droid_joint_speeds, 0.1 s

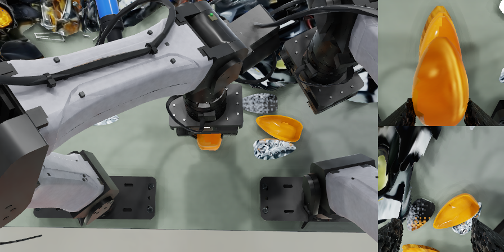R joints 12 68 47 -70 0 74, 165 -151 100, -2 0 -100, -89 -46 2, 57. L joints -52 85 51 -61 11 -53, 103 -1 65, -21 -5 -98, 1 -100 5, 41. Camera -36 2 704, 22 4 -97, 1 -100 -4

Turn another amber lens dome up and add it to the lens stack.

[0.00, 0.00, 0.00, 0.00, 0.00, 0.00, 0.38, -0.01, 0.00, 0.00, 0.01, 0.00, -0.01, 0.59]
